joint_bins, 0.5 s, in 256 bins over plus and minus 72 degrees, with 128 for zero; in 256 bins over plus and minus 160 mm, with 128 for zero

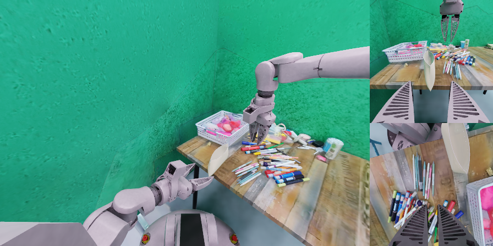R joints 20 -48 -116 -80 4 0 77, 340 -316 154, 7 -12 -99, 87 50 0, 23. L joints 108 20 16 -130 -3 29 -24, 208 -45 85, 66 -67 -34, -71 -70 0, 90. Base. Camera -238 26 589, 87 0 -50, 0 -100 0

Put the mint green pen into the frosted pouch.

122 131 128 138 129 132 123 48 121 125 133 137 130 127 129 191 128 128 128
